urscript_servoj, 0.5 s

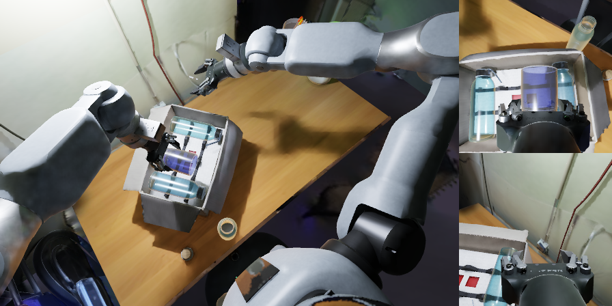R joints -115 -38 66 96 94 -20 -12, 630 -227 323, 62 42 -67, 66 -73 15, 72. L joints 126 78 -77 -78 -51 -15 66, 466 -30 264, -18 -22 -96, -54 83 -9, 69. Camera 147 11 963, 30 -25 -92, -63 -77 0
servoj([-2.0096, -0.6568, 1.1503, 1.6814, 1.6386, -0.3457, -0.2179]) # right
rq_move(74) # right
servoj([2.2016, 1.3584, -1.3432, -1.3626, -0.8919, -0.2552, 1.1485]) # left
rq_move(82) # left

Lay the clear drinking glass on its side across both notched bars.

rq_move(77) # right
servoj([2.2980, 1.4169, -1.3952, -1.1924, -0.9394, -0.2163, 1.2966]) # left
rq_move(185) # left
